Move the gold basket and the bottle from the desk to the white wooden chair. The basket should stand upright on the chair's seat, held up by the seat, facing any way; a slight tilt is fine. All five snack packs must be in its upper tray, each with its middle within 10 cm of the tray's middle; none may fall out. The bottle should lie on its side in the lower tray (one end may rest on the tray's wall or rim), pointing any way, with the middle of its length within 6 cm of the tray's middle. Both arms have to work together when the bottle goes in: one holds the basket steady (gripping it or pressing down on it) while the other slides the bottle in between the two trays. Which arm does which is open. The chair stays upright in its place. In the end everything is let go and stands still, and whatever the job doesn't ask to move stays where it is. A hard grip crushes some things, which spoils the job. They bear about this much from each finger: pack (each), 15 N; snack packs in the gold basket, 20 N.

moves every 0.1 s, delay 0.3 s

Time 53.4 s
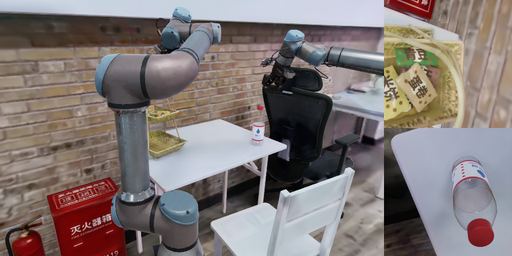C520 R601570587485588544405500469065 L464544565466581548438443554044

R494500500 L501500502
R497500500
hold
hold
hold
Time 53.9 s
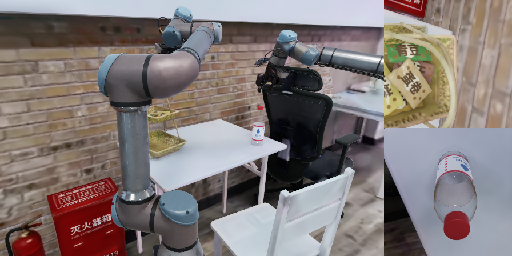C520 R596570587485588544405500469065 L465543567466581548441442556044

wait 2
R500504500 L497503501
R500509501 L495507502
R499522503 L488518505
R499535504 L482529507
R498550507 L474542512
R497563510 L468553515
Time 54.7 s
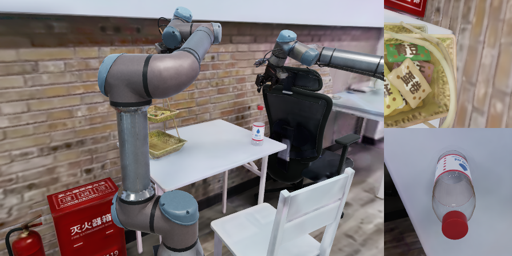C520 R596570587485588545405500469065 L464544567466581548441442556044

R496565514 L468555518
R496564516 L470554519
R496551515 L477544517
R497540513 L483534514
R498527509500500499460 L489523510500499500460
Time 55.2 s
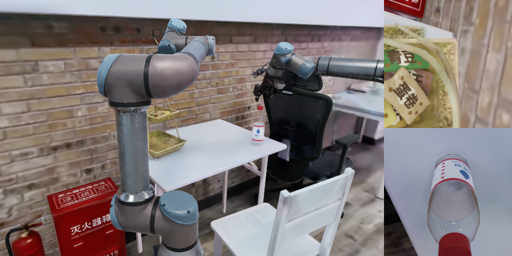C520 R594587590485588545405500469065 L456558571466581548441442556044

R499518506500500499460 L493515506500499500460
R500511504500500499460 L496509504500499500460
R501506503 L498506502
R501504502500500500460 L499504501500500500468
R501502501500500500462 L499502500500500500483
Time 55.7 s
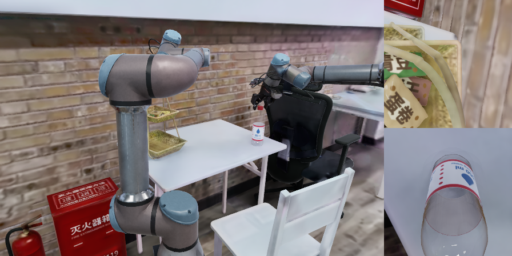C520 R593596593486588545405500469053 L452566575466581548440442556032

R501498501500500500469 L500499500500500500490
R501494500500500500469 L500494499500500500490
R504483498500500500469 L503483498500500500490
R506472497 L505472496
R513464493 L512465493
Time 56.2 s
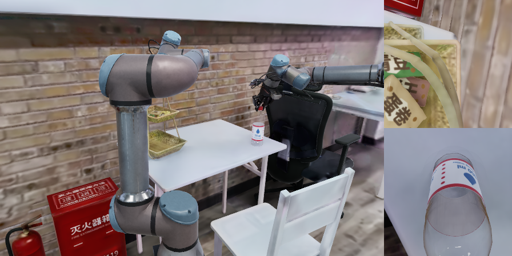C520 R593597593486588545405500469032 L452566575466581548440442555010

R518459490 L518461490
R519465490 L519466489
R517471491 L518472489
R512480493 L513480492
R508488495 L508487494
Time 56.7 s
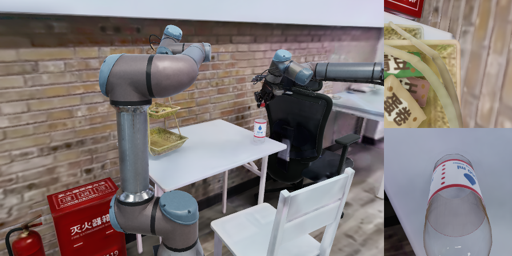C520 R597589592486588545405501469032 L454559573466581547440442556010

R505493497 L505491497
R503495498 L503493498
R501497499 L502494499
L501495499
L501496499
